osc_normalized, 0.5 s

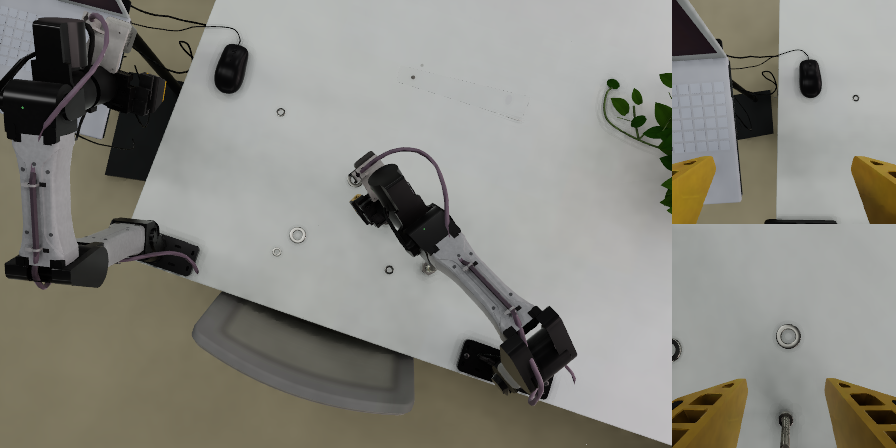R 256 -8 113, 28 46 -84, 84 -54 -1, 52. L 273 443 315, 49 0 -87, 1 -100 0, 94. Camera 72 8 1246, 8 3 -100, 32 -95 0

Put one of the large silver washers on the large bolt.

[0.104, 0.150, -0.392, 0.091, -0.065, -0.008, -0.14, 0.000, 0.000, 0.000, 0.000, 0.000, 0.000, -1.00]
